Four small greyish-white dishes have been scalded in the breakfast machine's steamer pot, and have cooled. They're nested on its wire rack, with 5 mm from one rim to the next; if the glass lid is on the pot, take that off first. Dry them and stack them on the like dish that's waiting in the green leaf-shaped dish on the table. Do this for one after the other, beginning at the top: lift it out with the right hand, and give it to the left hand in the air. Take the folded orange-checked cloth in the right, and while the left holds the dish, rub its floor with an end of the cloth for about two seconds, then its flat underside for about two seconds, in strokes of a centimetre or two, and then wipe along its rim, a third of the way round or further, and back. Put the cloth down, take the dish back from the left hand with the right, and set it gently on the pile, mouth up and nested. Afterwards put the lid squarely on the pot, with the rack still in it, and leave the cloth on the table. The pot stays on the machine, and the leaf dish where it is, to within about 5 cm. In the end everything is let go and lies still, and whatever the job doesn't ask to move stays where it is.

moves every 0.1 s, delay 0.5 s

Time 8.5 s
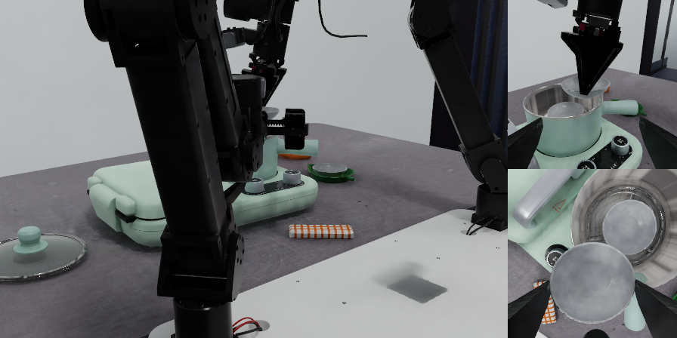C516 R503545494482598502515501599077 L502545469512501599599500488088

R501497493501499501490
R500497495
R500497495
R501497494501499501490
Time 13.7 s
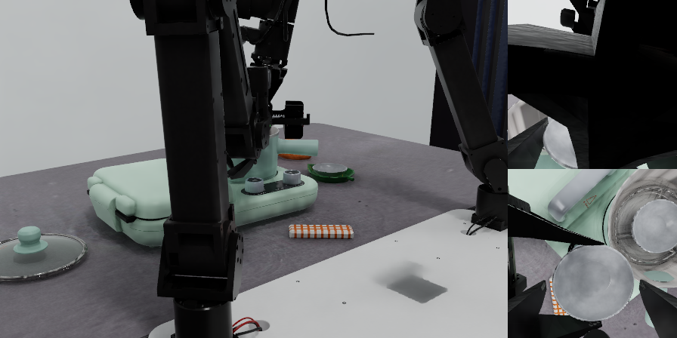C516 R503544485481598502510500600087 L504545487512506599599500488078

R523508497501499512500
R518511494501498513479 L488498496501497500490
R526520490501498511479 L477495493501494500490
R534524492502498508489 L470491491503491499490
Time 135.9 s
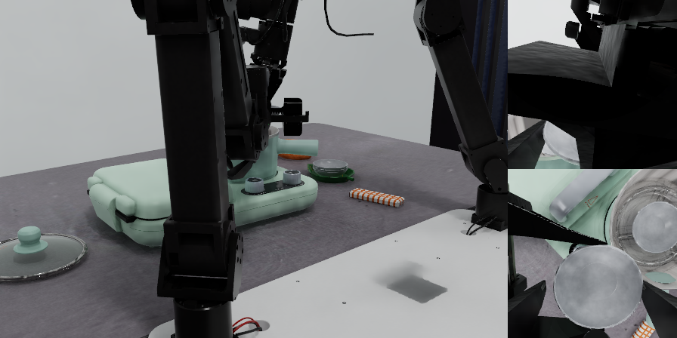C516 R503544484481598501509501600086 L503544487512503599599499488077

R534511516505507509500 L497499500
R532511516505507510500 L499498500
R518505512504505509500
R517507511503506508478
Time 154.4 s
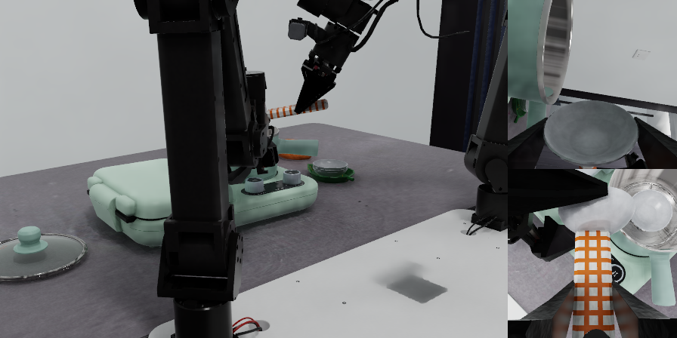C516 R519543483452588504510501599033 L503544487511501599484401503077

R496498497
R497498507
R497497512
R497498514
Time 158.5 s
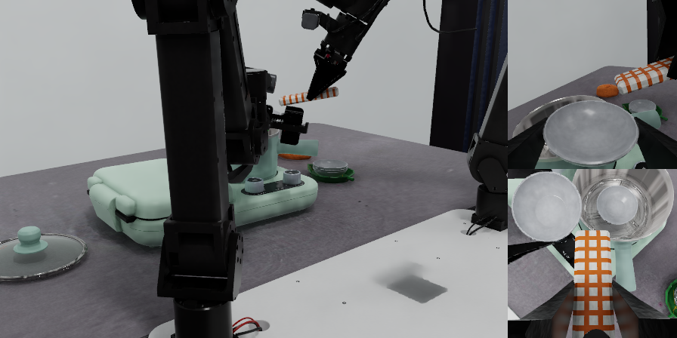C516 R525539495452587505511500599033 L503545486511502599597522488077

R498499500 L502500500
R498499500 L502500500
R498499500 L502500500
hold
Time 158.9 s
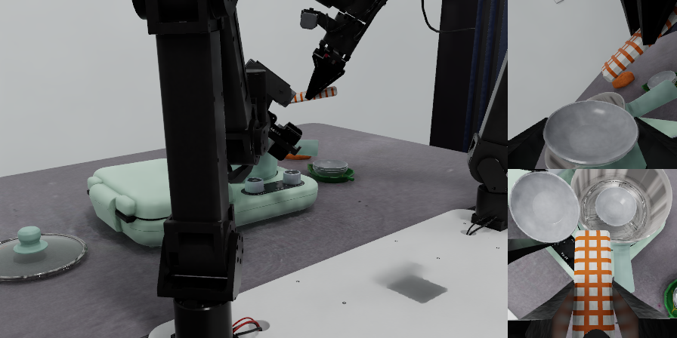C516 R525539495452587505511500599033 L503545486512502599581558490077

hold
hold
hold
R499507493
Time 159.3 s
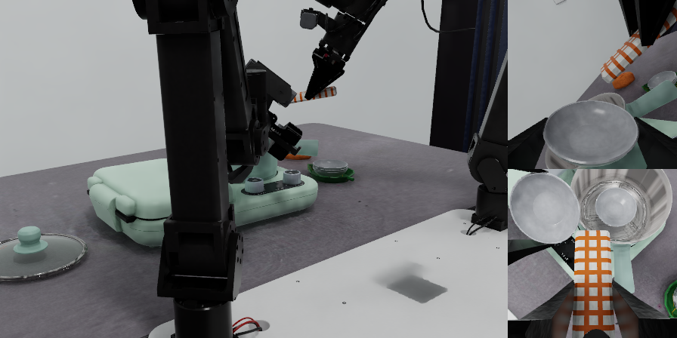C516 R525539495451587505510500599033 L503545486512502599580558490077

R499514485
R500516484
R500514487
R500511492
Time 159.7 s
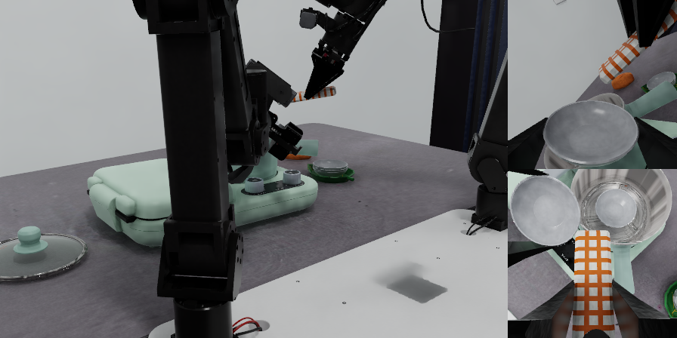C516 R524539495451587505510500599033 L503545486512501599581558489077

R500509494
R500505498
R500502499
R500501502
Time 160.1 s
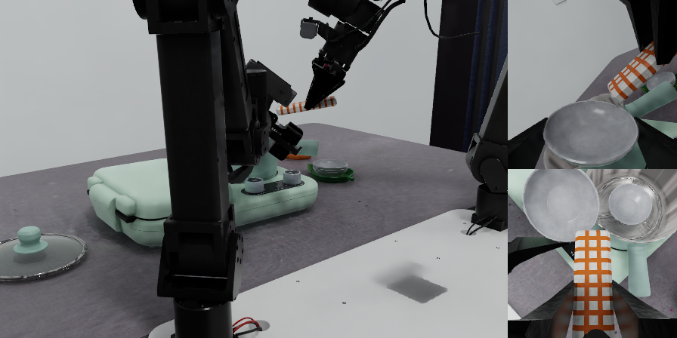C516 R524543490451587504509501600033 L503545486512501599581558489077

R499501504
R497498507
R495496510
R493495511 L502499500
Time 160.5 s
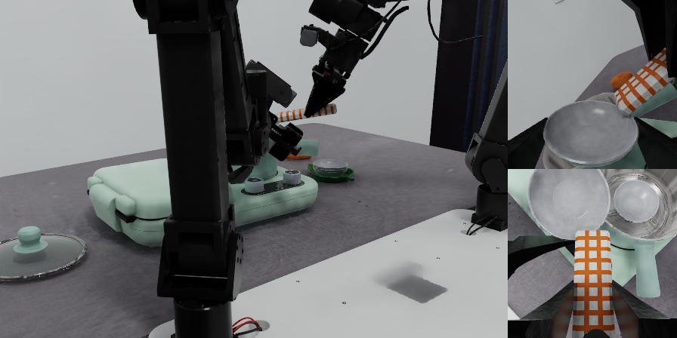C516 R524546488451587505510500600033 L503545486512502599581558489077

R491494510
R489492508
R488492506
R488492503
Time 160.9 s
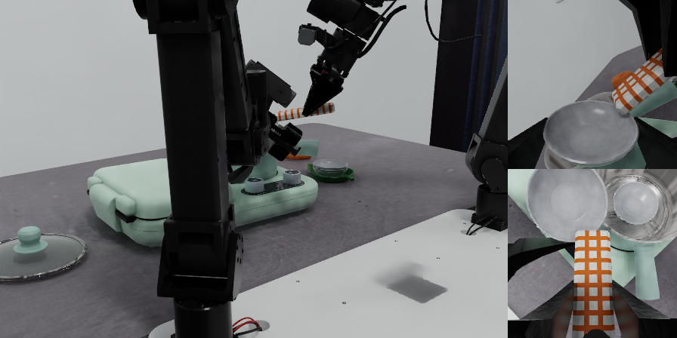C516 R523545489450587504510501599033 L503545486511502599581558490077

R487492501
R487493499
R487494496
R489495494
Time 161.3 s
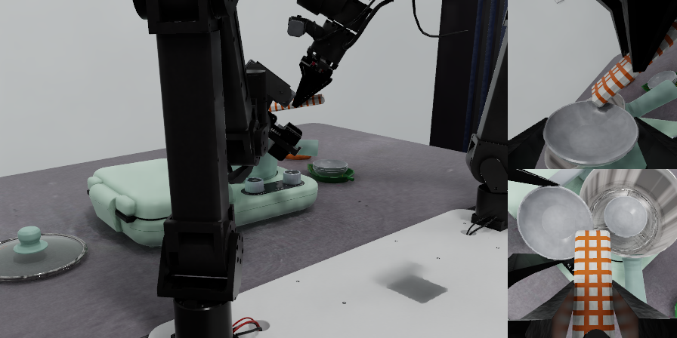C516 R518542493450587505510500599033 L503545486511502599581558490077

R491496493
R495499494
R497501495
R499502497
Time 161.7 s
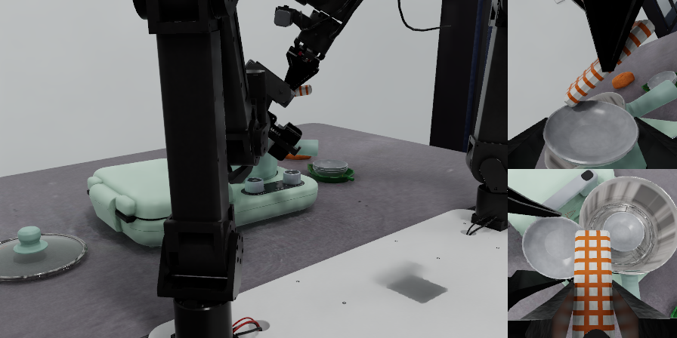C516 R513538493450587505510500600033 L502545486511502599581558490077

R500502498
R502504501
R503505503
R507507506
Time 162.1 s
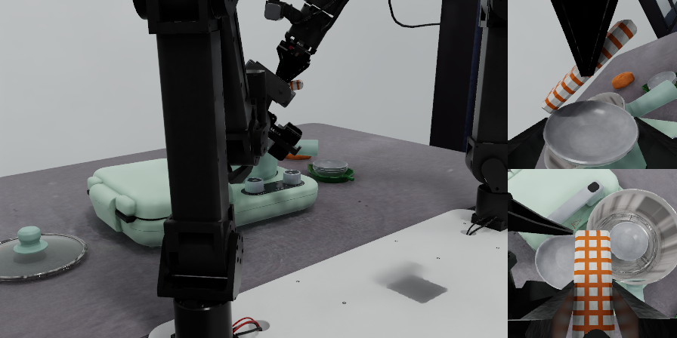C516 R509535491450586505510500600033 L503545486512502599581558489077

R510509508
R514511508
R515512507 L498499500
R516513504
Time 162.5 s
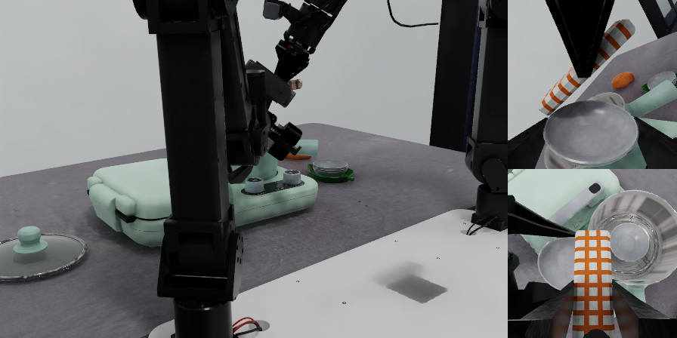C516 R509535490450586505510500600033 L503545486512502599581558489077

R517514502
R517514499
R516514497
R514513494
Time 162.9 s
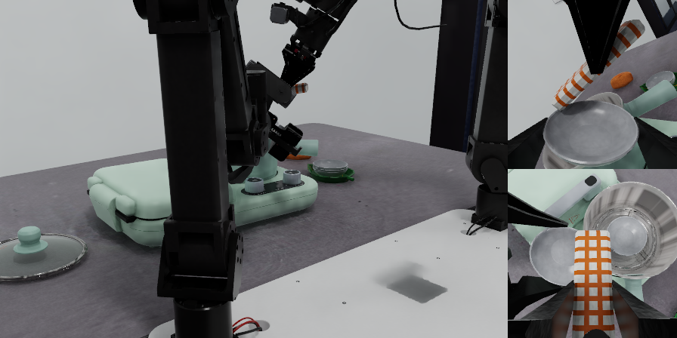C516 R512537492450586504510501599033 L503545486512502599581558489077

R513512492
R511511491
R509510491
R506508492
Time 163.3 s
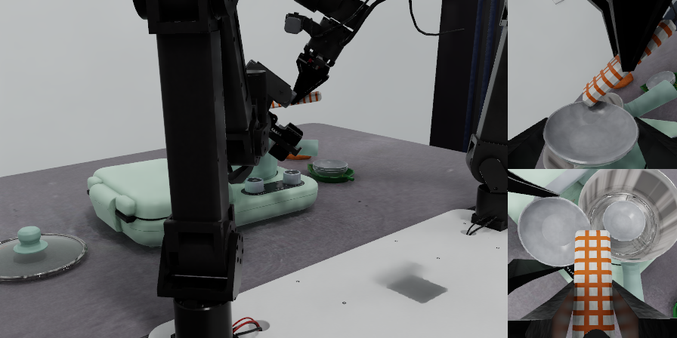C516 R518541493450586505510500599033 L503545486512502599581558489077

R504506493
R503505496
R503504498
R505496499
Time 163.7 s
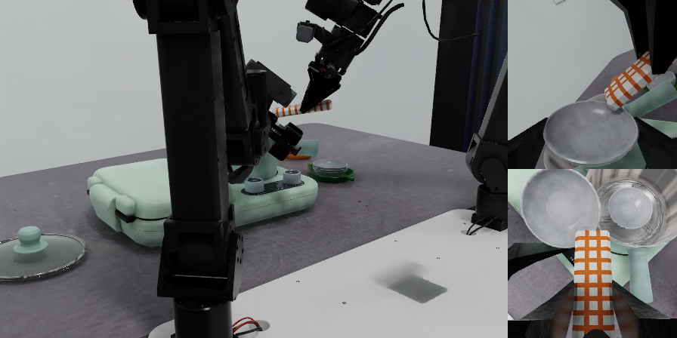C516 R522544490450586505510500600033 L503545486512502599581558489077

R508488498
R507490498
R505497499 L499504501
R503502500 L499504501
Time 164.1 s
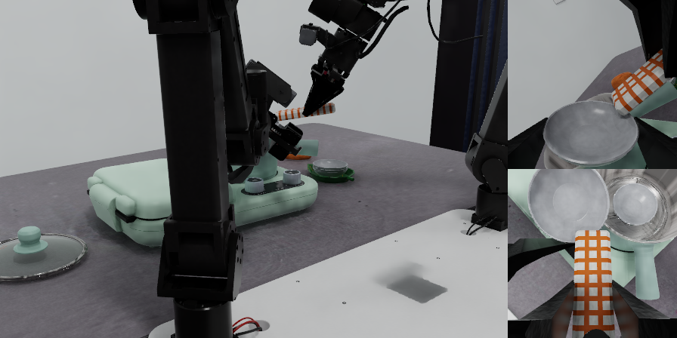C516 R523545488450586505510500600033 L503545486512502599581558489077

R502502500 L499504500
R502501500 L499503500
R502501500
R502501500
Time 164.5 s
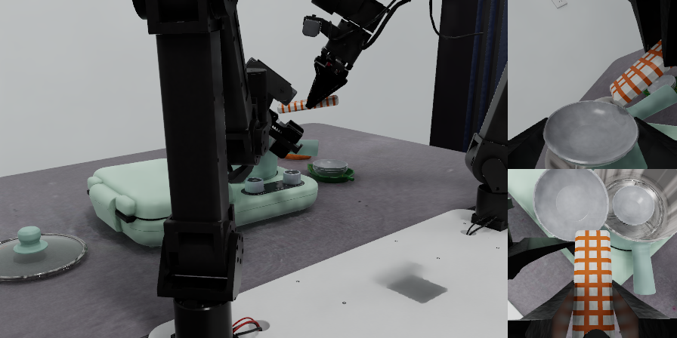C516 R525542488450586505510500600033 L503544486513500599581558490077

hold
hold
R515500503
R530499505
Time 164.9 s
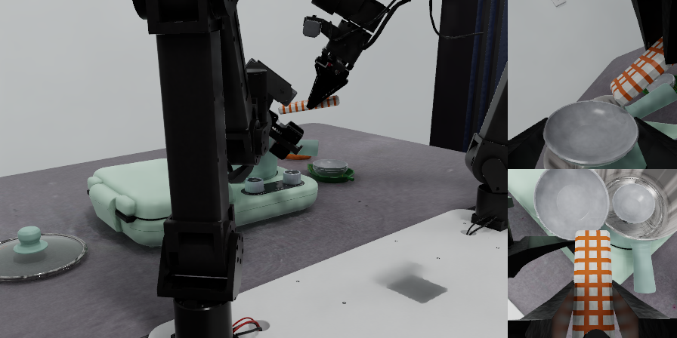C516 R525542488451587505510500600033 L503545486513501599581558489077

R527498504
R526503505500500499490
R531508508500501500490
R535510509501502500490
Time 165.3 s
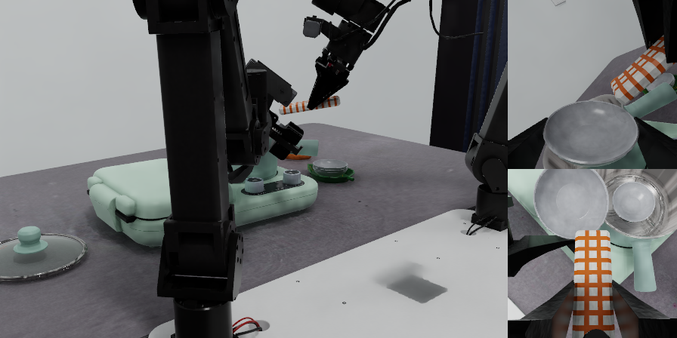C516 R526542488451587505511500599033 L503545486513501599581558489077

R530515510501505502490
R525522512501507503490
R521525513501509503490
R515525514502510505490
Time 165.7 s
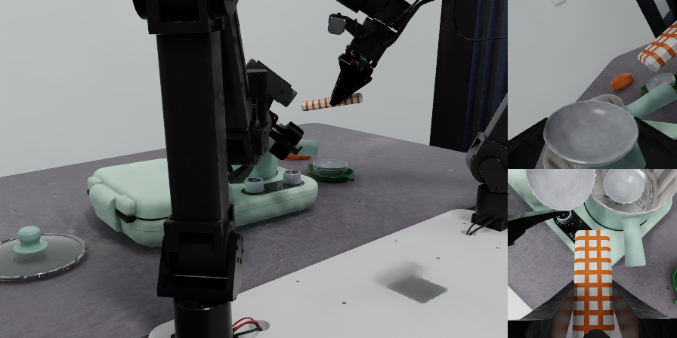C516 R537542490450587506513500599033 L503545486513501599581558489077

R511528514503511506490
R509528515503512505490
R508528517503513506490 L500500500498500488490
R509529517503513506490 L500500500497500476490
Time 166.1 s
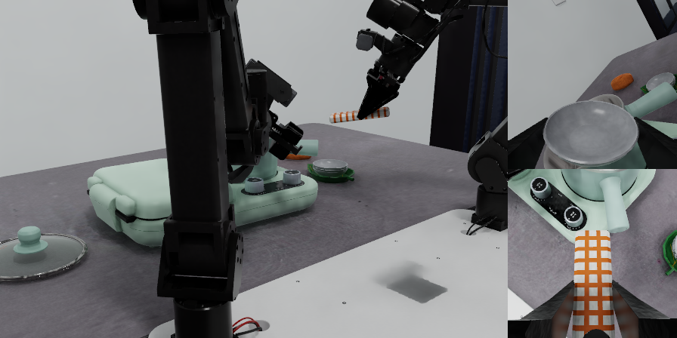C516 R549549495450586512522500598033 L503545486513501599581558489077

R509528516503513506490 L500499500497500471490
R508528516503512505490 L500498500497500467490
R507529516503512505490 L500498500496500464490
R505524513503510505490 L501498500497500469490
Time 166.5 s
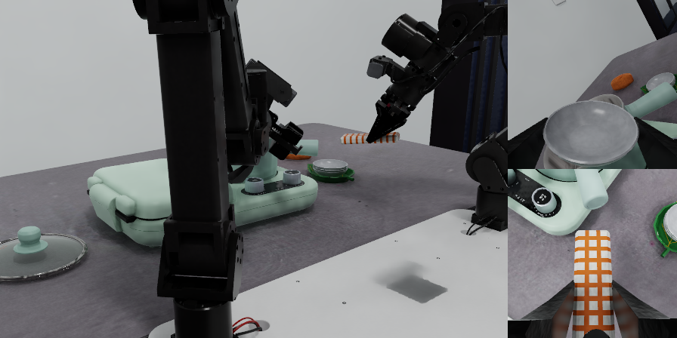C516 R555561499448583520535499594033 L503545486512502599582556489077

R502520510503507504490 L501499500498500482490
R501518508502505504490 L501498500500500493490
R501517507502504503490
R499510505502502502490
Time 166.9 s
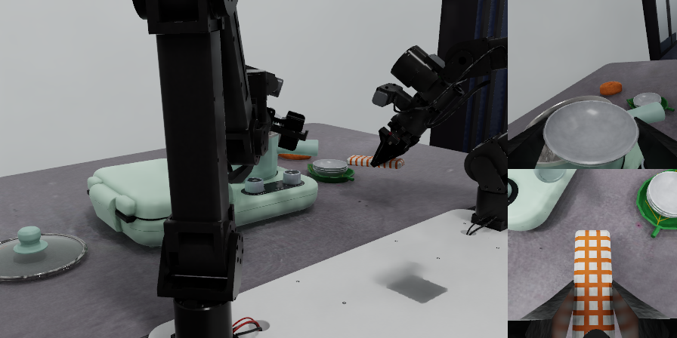C516 R559574504448580530550499587033 L503545486512502599597522488077

R498507504 L501498500
R499508504 L501498500
R500509503
R499507502
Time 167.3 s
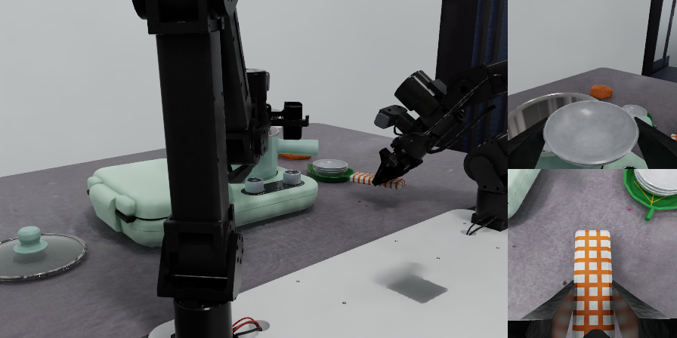C516 R561584507449578536557500582033 L503545486512502599599501488077

R498505502
R499505502
R499505502
R499505501
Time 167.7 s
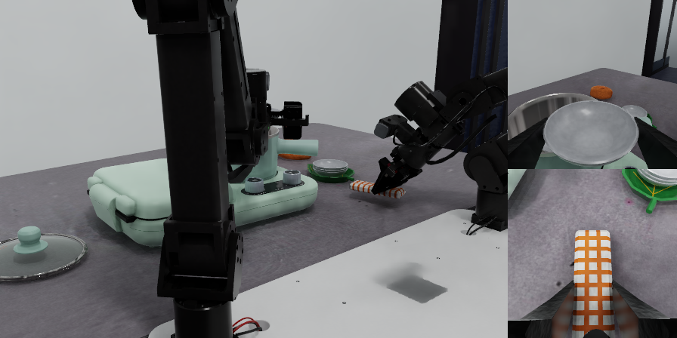C516 R561588507449577537559500581033 L503545486512502599599501488077

R499502501
R498500501
R499500501
hold
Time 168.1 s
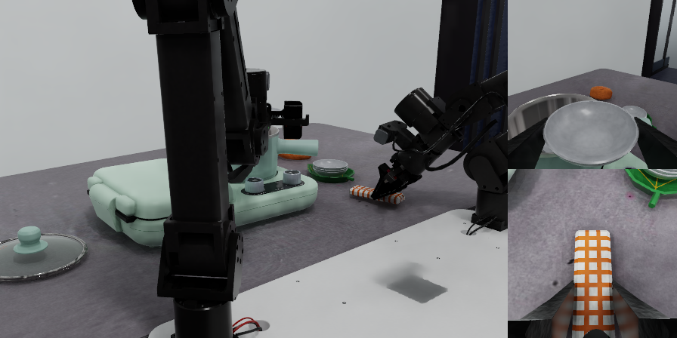C516 R561591508449577537559500581033 L503545486512502599599500488077

R499500501501500501525
R499499501501500501525
R499499501501500501517
hold
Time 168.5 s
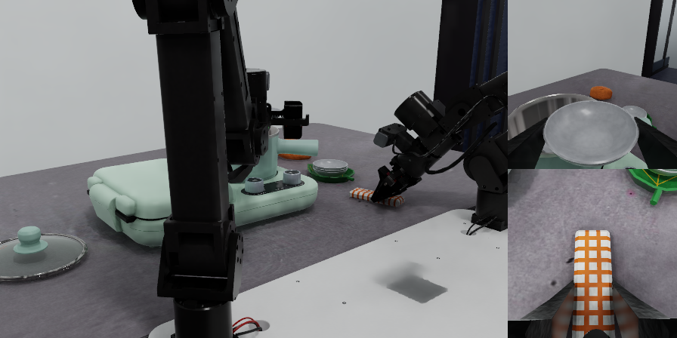C516 R561592508449577537559500581033 L503545486512501599599500488077

hold
hold
hold
R499481500500500499500
